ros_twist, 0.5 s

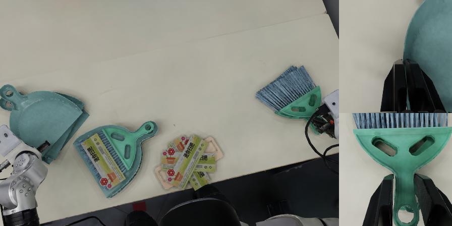R 231 -387 50, 54 18 -82, 31 -95 0, 24. L 327 360 59, 56 34 -75, 50 -87 -2, 3. Camera 88 38 937, 26 -6 -96, -23 -97 0

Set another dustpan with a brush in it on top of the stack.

right_twist: {linear: {x: 0.002, y: 0.000, z: 0.008}, angular: {x: -0.02, y: -0.01, z: 0.00}}
right_gripper: {position: 0.009}
left_twist: {linear: {x: 0.002, y: 0.000, z: 0.008}, angular: {x: 0.00, y: -0.02, z: -0.01}}
left_gripper: {position: 0.000}
